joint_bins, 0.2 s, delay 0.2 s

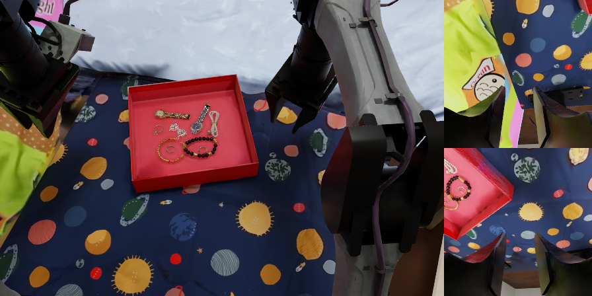R joints 11 121 124 -88 -1 38, 379 -130 169, 8 5 -100, -44 -89 -8, 35. L joints 2 99 102 -86 -1 22, 298 258 203, 12 2 -99, -33 -94 -6, 35. Camera -47 -71 708, 55 7 -83, 12 -99 0

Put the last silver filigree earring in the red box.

101 109 107 134 129 101 104 128 128 128 128 128 128 103
